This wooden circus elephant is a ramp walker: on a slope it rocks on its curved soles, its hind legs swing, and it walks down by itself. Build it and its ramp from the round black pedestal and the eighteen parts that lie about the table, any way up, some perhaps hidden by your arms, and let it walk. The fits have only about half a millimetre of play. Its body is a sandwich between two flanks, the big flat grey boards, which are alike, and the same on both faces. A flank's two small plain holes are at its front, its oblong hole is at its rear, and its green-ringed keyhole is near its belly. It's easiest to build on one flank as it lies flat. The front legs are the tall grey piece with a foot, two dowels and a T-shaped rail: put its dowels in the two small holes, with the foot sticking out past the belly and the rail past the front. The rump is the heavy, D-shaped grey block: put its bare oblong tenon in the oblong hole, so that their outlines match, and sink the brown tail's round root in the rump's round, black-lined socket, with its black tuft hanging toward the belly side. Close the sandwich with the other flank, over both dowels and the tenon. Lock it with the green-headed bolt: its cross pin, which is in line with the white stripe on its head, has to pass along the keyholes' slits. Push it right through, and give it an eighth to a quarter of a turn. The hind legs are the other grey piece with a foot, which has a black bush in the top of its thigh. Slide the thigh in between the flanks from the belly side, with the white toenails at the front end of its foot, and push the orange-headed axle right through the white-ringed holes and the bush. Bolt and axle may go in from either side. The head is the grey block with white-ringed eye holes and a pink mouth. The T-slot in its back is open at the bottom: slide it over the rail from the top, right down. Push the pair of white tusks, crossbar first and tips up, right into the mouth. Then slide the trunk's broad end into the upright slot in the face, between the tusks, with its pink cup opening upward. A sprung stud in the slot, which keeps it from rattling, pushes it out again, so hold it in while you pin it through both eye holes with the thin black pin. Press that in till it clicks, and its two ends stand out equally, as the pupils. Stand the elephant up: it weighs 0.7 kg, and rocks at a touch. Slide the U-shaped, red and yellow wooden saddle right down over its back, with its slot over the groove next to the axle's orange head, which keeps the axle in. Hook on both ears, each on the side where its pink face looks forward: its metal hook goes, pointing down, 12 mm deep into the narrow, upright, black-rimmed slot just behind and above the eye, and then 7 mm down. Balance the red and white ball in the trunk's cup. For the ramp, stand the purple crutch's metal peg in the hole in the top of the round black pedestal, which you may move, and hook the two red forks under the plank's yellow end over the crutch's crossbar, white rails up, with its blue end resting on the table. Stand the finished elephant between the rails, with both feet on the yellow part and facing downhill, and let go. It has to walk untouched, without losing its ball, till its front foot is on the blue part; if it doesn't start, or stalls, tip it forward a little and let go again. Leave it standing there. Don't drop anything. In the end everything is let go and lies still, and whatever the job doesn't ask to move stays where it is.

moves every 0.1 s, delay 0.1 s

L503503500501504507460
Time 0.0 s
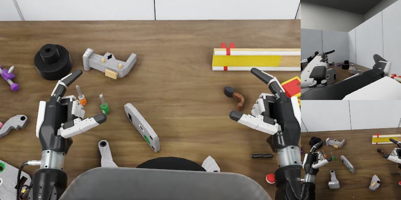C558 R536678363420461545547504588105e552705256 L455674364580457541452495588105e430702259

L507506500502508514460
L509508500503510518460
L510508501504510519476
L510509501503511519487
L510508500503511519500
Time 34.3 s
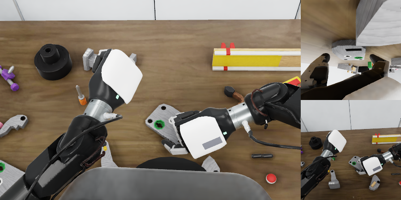C558 R503709360452568555426502433090e584651319 L462683383462568563571477567063e414682298

L499507525491493501500
L500513529487492501500
L500511523489494501500e512482526
L500509525489494501500e512478528
L499513529487493501500
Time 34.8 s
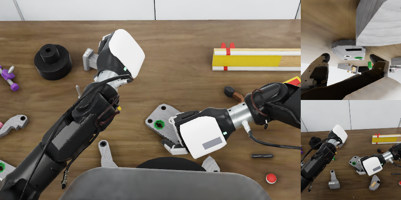C558 R503709360452568555426502433090e584651319 L462688393456576547564490576063e422677309

L496509524490493502500
L500508522491494501500
L501510522489495501500
L500511522489494501500
L501504515494496500500
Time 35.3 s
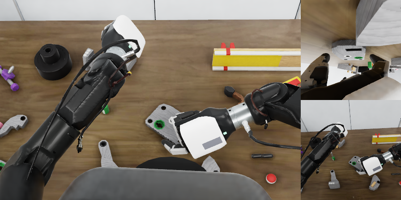C558 R503709360452568555426502433090e584651319 L461696405449582525554508584063e431668319

L501504511496498500500e506484512
L499507509497499500500e502486509
L495507509497498501500
L493505507498498501500
L496504506498499501500
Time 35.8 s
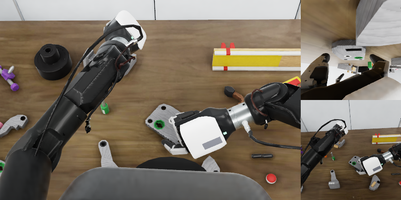C558 R503709360452568555426502433090e584651319 L460699408449584519552513585063e435663324

L497505505498499500500
L499505505
L499506505498499500500
L500504503
L501501501
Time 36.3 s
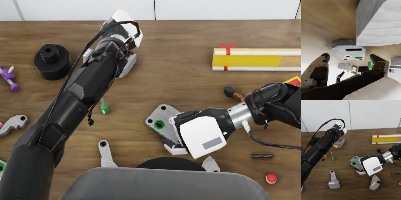C558 R503709360452568555426502433090e584651319 L459701410448584516550515585063e437661325

L502499501
L502499501
L502499500
L502500500
hold
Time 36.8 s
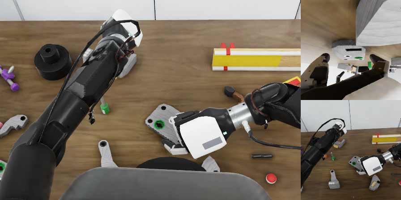C558 R503709360452568555426502433090e584651319 L459701411448584515550515585063e437661325

hold
hold
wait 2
L498505500
L496508501
L495510501
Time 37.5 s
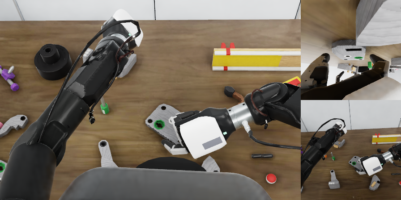C558 R503709360452568555426502433090e584651319 L459702411449584516551515585063e437661325

L494510500499500501500
L495508499
L496507500
L496508500
L495509500
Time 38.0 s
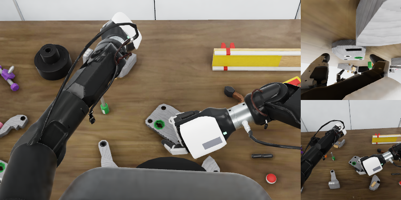C558 R503709360452568555426502433090e584651319 L458705412449584516551515585063e438661325

L495506500500500501485
L496503499500500501485e496498500
L497501500500500501494
L497500501
L497498502
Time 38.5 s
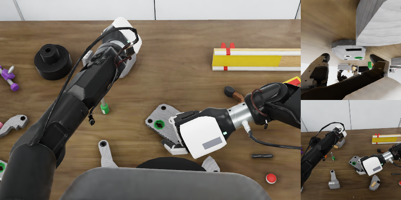C558 R503709360452568555426502433090e584651319 L458708411448584515552517584056e437661325

L497498501
L498499501501499500491
L498499500500499500491
L499500500
hold
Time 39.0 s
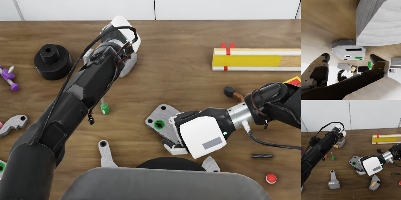C558 R503709360452568555426502433090e584651319 L457707411448584515551516584047e437661325

hold
hold
L500500500500500500486
L500500500500500500486
L500500500500500500488
L501500500500500500488
L500500500500500500488
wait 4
R515489493507500500500 L501486499
R531477486514500500500 L501472499
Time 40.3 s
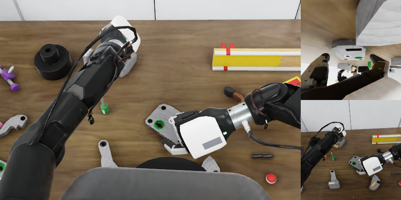C558 R503707359451566557426504433090e588650317 L457707411448584514551517585047e436660325

R542470482517500501500 L508463492498501493490
R543469481517501501500 L515460485495501487490
R537473481515500501500 L516471481494500486490
R533476482514500501500 L515483482495500487490
R528480486512500500500 L513492483495500489490e487497498
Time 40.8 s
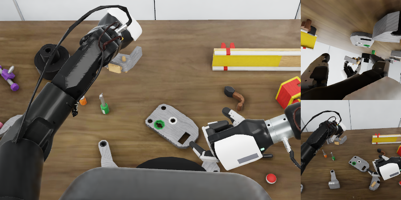C558 R521694351451547573427523436090e606640305 L463693404464593506554516583047e431658326

R528481486511501500500 L512496481494500489490e486498498
R529479487512501500500 L509496481494499490490
R528481487511501501500 L509496483495499490490
R517489492506500501500e514501478 L514495479494500487490
R506497497e506508488 L517495473492499484490
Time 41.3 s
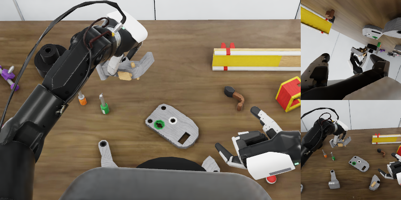C558 R532685346452534581426534441090e616635294 L469692395480598496557515581047e427658325

L518494471492499482490e485506491
R500502499 L518494470492499482490e482505491
R500502498 L514495471492500484490
R500502499 L514495471492500483490
L514495469492500482490
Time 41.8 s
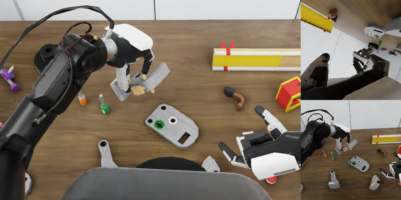C558 R533685346452533581426534442090e617637291 L479689380509598480561511578047e422662321

Re501508496 L514494469492500482490e484512485
Re501509495 L514494468492500482490e483511484
L510496470493500483490
L508496470494500482490
L508496469493500481490
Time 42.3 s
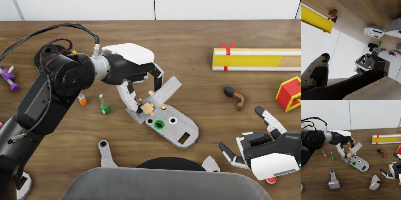C558 R533685345452533581426534442090e617638290 L486685364536587465565503576047e416669314

L507497468493500481490e487521473
L507498467494501481490e487521470
L501503466495501482490
L498507466494501482490
Re501506496 L497514468495501483490
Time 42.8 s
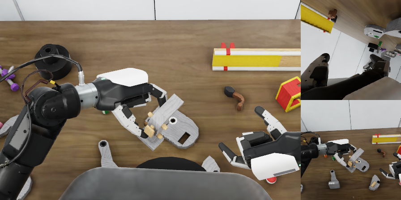C558 R533685345452533581426534442090e617639290 L489684347560565454567490574047e412680299

Re501506496 L497519473496501485490
L497520478497501487490
L498514487498500492490
L499513494498499496490
L500512498e499503492
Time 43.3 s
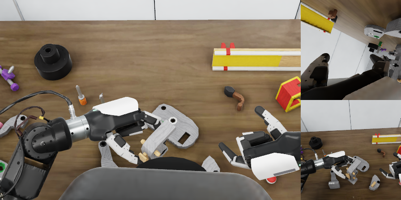C558 R533685346452533581426534442090e617640289 L487691338568553450567483573047e411688286

L500512498e499502493
L500511497
L499510498
L500509499
L500509499500500499490
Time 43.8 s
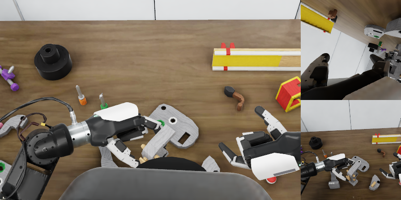C558 R533685345452533581426534442091e617640289 L487695337569551450566482573047e411689284

L500509499
L501508499
Re500505497 L501505499
Re500505497 L501502499
hold
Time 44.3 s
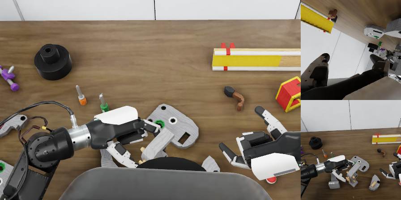C558 R533685345452533581426534442091e617641289 L487698337570551449566482573047e411690283

hold
hold
L501504500500499499490
L501507500
L500507500
L500508500500498500490
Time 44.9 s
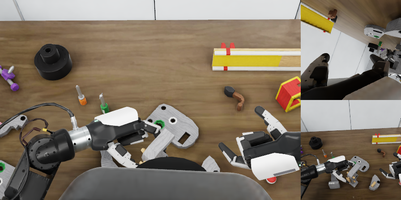C558 R533685345452533581426534442091e617642288 L487699337570550450566481573047e412691282

L500508500
L500506499
L500503499
hold
L500502500
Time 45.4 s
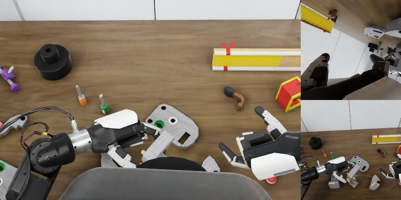C558 R533685345452533581426534442091e617642288 L487701337571550451564481574047e412691281

L500502500
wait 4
L500501500499500500527
L500501500500500500527
L500501500500500500514
L501499499500500499505
L501499500
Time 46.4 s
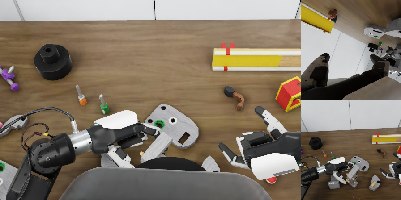C558 R533685345452533581426534442091e617642288 L487702337571550451564481574059e412691281

hold
hold
L490492507
L480485514
L482488513
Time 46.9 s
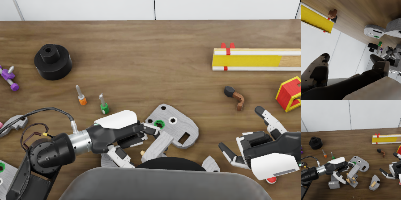C558 R533685345452533581426534442091e617642288 L486701338572548450564481574059e412691281

L490494508
L498498501
hold
hold
R487501493498499503478
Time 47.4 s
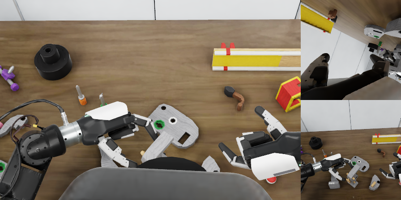C558 R533685345452533581426534442091e616643289 L483698341572550452564481575059e410689284

R474503486496497507478
R470503484495496509489
R469503484494496509500
R467503483494496510500
R470503484495497509500
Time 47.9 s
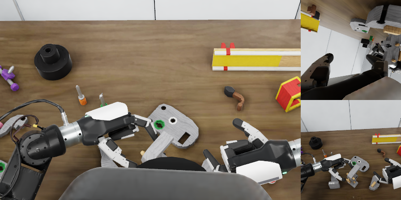C558 R520686339443532575427521435074e613650291 L483698341572549451564481575059e410689284

R470504483494497509500
R468504482494496510500e483531501
R470504484495496509500e483531500
R470504485495497509500
R473503486495497508500
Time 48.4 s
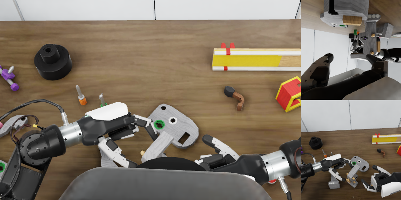C558 R505687332433528569429505430074e606661293 L483698341572549451564481575059e410689284

R476503488495497508500
R481503491496498506500
R484504496497499504500
R486503499498499503500e487516499
R488503500498500503500e488515498
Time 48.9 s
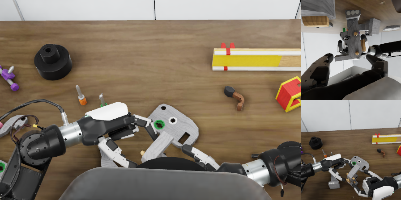C558 R496689328428525565432495427074e600668294 L483698341572549451564481575059e410689284

R490502501
R492502502499500501500
R493502502
R493503502499500501500
R492503501e491510499
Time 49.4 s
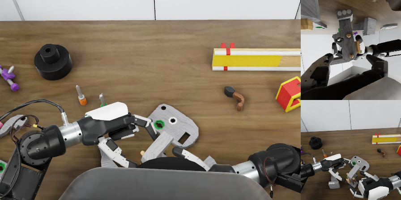C558 R492689328427525564433492427074e596673294 L483698341572549451564481575059e410689284

R495502502e493508498
R498501501
hold
hold
hold
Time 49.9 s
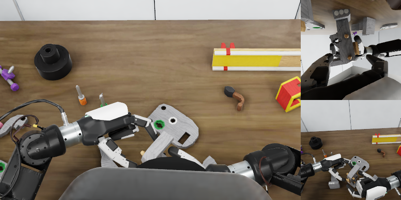C558 R490690328427524564433492427074e594675294 L483698341572549451564481575059e410689284

R496502504500500501500
R493502507
R492502507
R493500506
R495499505
R495499505
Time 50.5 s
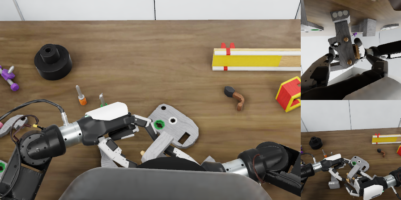C558 R488691331427525564433491427074e591676296 L483698341572549451564481575059e410689284

R494500506
R493500506
R496499504
R498499502500499501483
R500499501500499501483
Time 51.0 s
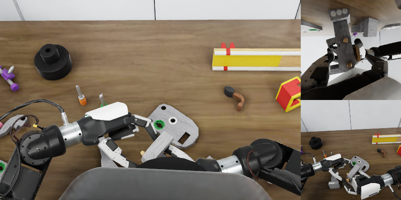C558 R486692332427525564433491426065e589676297 L483698341572549451564481575059e410689284

R500498501500500500494
R499498501
R499498501
hold
hold
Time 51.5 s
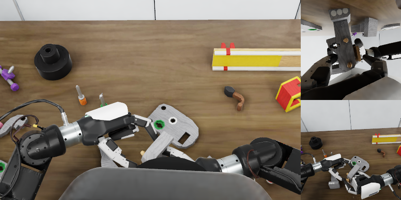C558 R486692333427524563433491426056e589676297 L483698341572549451564481575059e410689284

R500499501500500500490
R500500500500500500490
hold
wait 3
R500500500500500500487
R500500500500500500487
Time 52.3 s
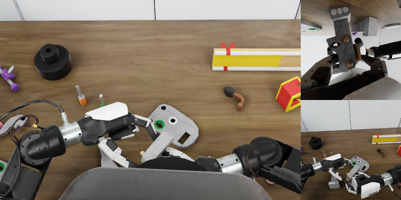C558 R486691333427524563433491426046e589676298 L483698341572549451564481575059e410689284

R500500500500500500490
R500500500500500500491
R500500500500500500491
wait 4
L492489494
L484478487
L483478488
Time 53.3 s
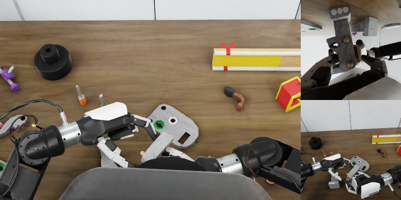C558 R486691333427524563433491426046e589676298 L482695339572549450564481574059e408688283

R500485501499501500490 L479476486
R500470502 L476470482
R501472505495504500490 L474468481
R501482511491508500490 L476471484
R501493510491507500490 L482479487
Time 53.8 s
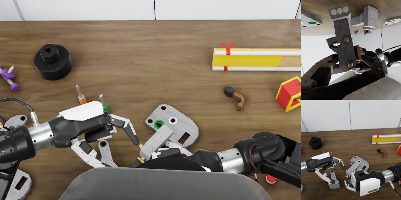C558 R486684335431531566428485432046e590674299 L471680331572548451564480574059e397683278

R501496509490507500490 L482478487e476481492
R501497511488509500490 L480476485499500502500e473478491
R501498509490507500490 L481479488
R501499510489508500490 L489490495
R501500513485510499490 L496498498
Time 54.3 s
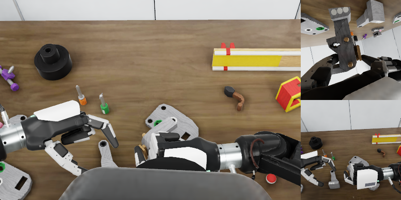C558 R487684340440544567420473446046e591673299 L463671326571550451564481574060e388676275

R501500515484512499490e501493506
R500499514485512499490e500491509
R500499514486511499490
R501499514485511499490 Le496496499
R500501514484511499490 Le496496499
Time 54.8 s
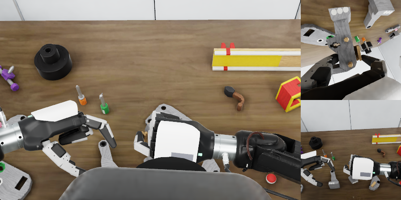C558 R488686347454562563411463472046e590672301 L463671325571550450564482574060e387676275

R499499515485511500490e495494510
R499498515486511500490e494492512
R500499516486511499490
R499501515485511499490
R498500516485512500490
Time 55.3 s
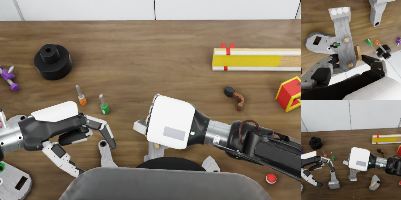C558 R490690353468581548408461504046e587671305 L463671325571550450564482574060e386675275

R499499518485512500490
R499500519485512500490
R500500519485512500490
R500501519485513500490
R499501519485513500490
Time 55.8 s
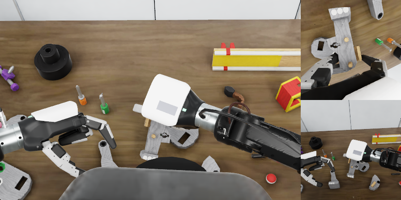C558 R490692359477592531411467531046e582671308 L463671325571550450564482574060e386675275

R499502519485512500490
R499502519485512500490
R500503520485513499490
R499503519485513499490
R499504519484512500490
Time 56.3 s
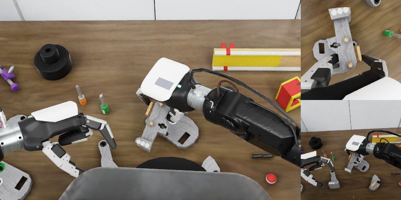C558 R492697367483598506421483559046e574670314 L463671325571550450564482574060e386675275

R499505519484512500490
R500505520485512499490e476501507
R499501514491508500490e480504503
R497502509495505502490
R498506505496504501490
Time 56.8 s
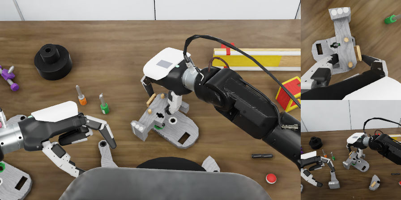C558 R492699373482598488432496573046e565670317 L463671325571550450564482574060e386675275

R499508504496503500490
R499507504496503500490
R499506504496503500490e490507497
R499505503497502501490e490508496
R498504502
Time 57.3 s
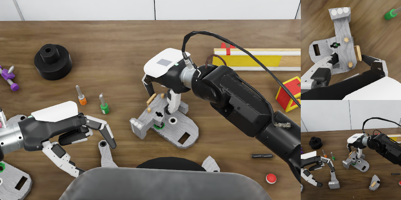C558 R492703375482597483435502576046e562671317 L463671325571550450564482574060e386675275

R499506500
R500503501
hold
R499499501
R498498501
